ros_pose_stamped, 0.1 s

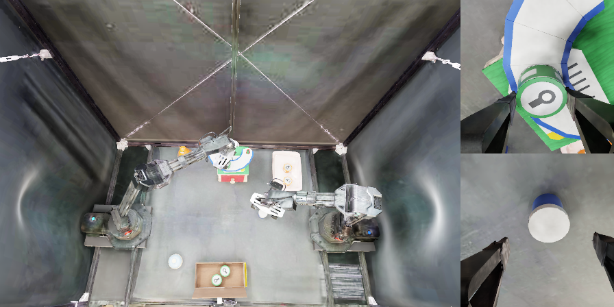R 66 -150 70, 0 1 -100, -47 -88 -1, 73. L 273 25 141, 1 1 -100, 88 -47 0, 42. Camera -212 17 1258, 43 -1 -90, 1 -100 1
right_pose: {position: {x: 0.0659, y: -0.1501, z: 0.0699}, orientation: {x: -0.971, y: 0.241, z: 0.001, w: 0.006}}
right_gripper: {position: 0.0730}
left_pose: {position: {x: 0.2731, y: 0.0251, z: 0.1413}, orientation: {x: -0.858, y: -0.513, z: -0.004, w: 0.001}}
left_gripper: {position: 0.0425}

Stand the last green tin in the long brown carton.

right_pose: {position: {x: 0.0659, y: -0.1501, z: 0.0699}, orientation: {x: -0.971, y: 0.240, z: 0.001, w: 0.006}}
right_gripper: {position: 0.0734}
left_pose: {position: {x: 0.2731, y: 0.0250, z: 0.1456}, orientation: {x: -0.858, y: -0.513, z: -0.003, w: -0.003}}
left_gripper: {position: 0.0323}
